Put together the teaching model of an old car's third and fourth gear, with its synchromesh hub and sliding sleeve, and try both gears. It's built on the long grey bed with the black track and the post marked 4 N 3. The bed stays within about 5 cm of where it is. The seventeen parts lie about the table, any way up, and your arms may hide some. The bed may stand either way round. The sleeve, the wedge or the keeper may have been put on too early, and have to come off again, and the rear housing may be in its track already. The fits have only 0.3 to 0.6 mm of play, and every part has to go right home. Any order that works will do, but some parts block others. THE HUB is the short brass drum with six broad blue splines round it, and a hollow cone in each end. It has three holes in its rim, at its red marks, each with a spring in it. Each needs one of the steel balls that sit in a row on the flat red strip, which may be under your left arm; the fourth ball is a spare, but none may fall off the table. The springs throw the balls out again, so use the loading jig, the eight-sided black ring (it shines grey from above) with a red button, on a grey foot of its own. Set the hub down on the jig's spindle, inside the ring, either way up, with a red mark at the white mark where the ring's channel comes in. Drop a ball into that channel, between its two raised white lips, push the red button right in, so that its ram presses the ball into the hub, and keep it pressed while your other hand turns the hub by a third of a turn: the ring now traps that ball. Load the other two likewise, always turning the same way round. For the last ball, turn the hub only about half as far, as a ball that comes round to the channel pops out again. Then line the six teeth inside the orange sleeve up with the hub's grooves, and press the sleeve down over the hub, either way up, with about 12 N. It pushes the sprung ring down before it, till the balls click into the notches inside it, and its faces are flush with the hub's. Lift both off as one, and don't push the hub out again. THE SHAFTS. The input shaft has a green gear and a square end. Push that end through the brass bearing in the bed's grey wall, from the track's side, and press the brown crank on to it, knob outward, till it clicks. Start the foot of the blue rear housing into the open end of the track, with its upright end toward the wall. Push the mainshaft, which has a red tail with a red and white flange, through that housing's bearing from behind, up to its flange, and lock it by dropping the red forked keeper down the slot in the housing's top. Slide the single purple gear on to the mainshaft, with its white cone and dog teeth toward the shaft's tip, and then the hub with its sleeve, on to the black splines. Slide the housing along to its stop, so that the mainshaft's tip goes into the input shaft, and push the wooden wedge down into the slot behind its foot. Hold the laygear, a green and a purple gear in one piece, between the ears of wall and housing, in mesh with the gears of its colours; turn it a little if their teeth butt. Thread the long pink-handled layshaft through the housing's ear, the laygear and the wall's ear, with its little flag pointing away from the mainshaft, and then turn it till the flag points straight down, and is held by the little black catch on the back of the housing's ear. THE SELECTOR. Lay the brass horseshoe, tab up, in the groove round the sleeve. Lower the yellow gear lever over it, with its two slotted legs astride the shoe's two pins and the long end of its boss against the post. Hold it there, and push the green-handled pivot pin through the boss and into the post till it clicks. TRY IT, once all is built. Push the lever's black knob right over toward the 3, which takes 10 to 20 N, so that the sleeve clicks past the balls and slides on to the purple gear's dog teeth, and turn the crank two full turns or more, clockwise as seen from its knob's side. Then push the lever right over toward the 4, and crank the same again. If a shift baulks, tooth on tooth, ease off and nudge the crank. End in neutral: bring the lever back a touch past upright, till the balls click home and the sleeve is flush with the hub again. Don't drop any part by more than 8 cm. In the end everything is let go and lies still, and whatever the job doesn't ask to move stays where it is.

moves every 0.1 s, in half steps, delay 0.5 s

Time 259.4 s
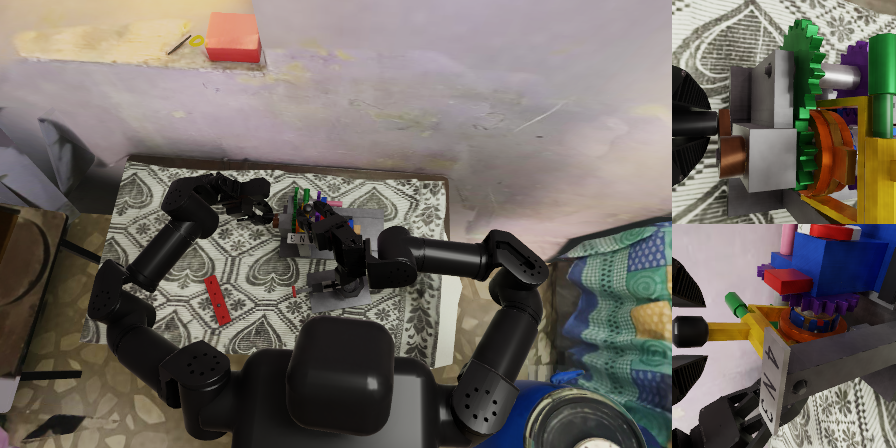C572 R484758348453556569413484454038e596721292 L454792354547588497496499400021e390732277

L498488484e492504485
L497490480e489504482
L499492480
L500496490
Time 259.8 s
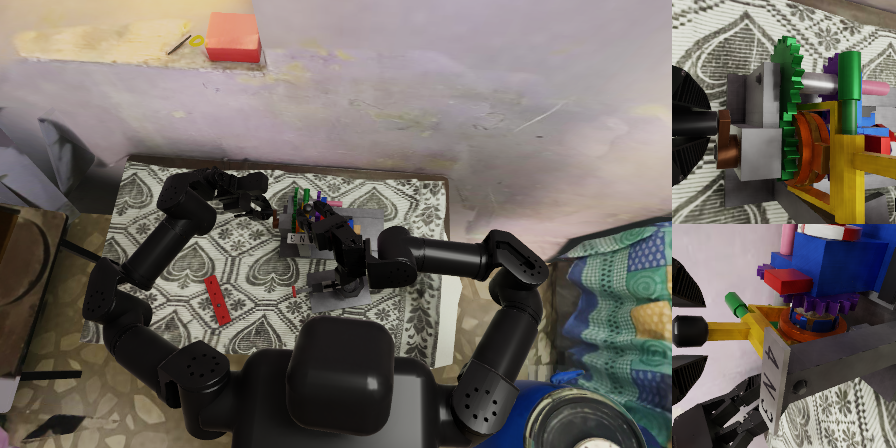C572 R484758348453556569413484454038e596721292 L454784352547588497496499400021e389730276

L498500492
L498500490
L499502488
L500502490
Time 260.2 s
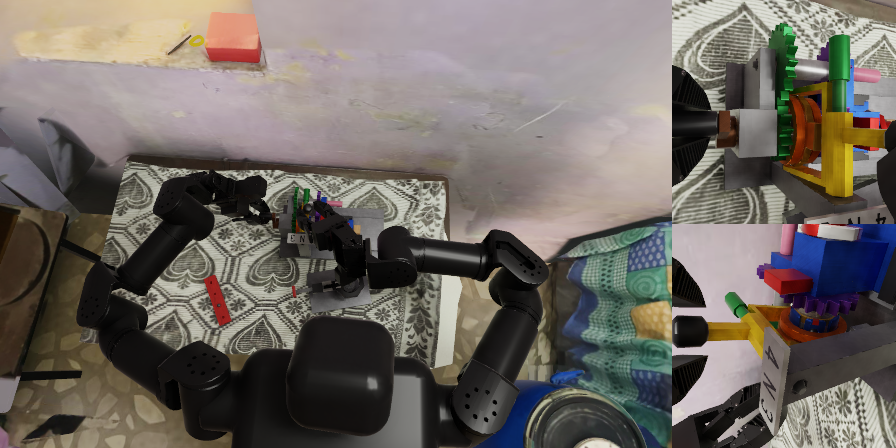C572 R484758348453556569413484454038e596721292 L454782348547588497495499400021e387730274

L500504490
L498504490
L499502496
hold
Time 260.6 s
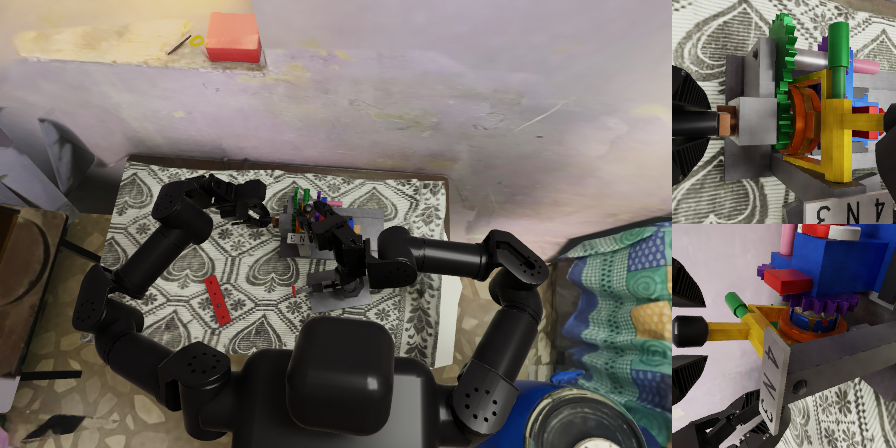C572 R484758348453556569413484454038e596721292 L454782346547588497495499400021e386729272

hold
hold
hold
hold
